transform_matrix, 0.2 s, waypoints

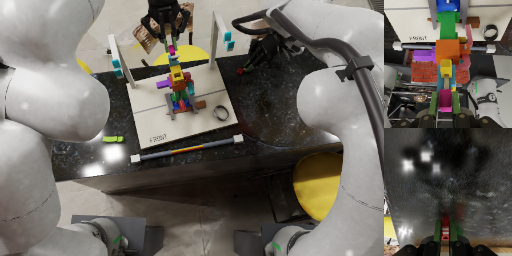R 633 -180 20, -18 47 -87, -93 -36 0, 7. L 532 89 278, -60 -14 -79, 28 -96 -4, 14. Camera 75 5 917, 32 2 -95, 4 -100 -1
right matrix: 0.315 -0.931 -0.183 0.633 -0.806 -0.364 0.466 -0.180 -0.500 0.001 -0.866 0.020; gripper: 0.007
left matrix: 0.747 0.281 -0.602 0.532 0.246 -0.959 -0.142 0.089 -0.617 -0.042 -0.786 0.278; gripper: 0.014

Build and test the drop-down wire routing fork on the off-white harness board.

right matrix: 0.314 -0.931 -0.184 0.633 -0.806 -0.364 0.466 -0.180 -0.501 0.002 -0.866 0.020; gripper: 0.000
left matrix: 0.754 0.284 -0.593 0.533 0.246 -0.958 -0.146 0.088 -0.609 -0.036 -0.792 0.274; gripper: 0.000
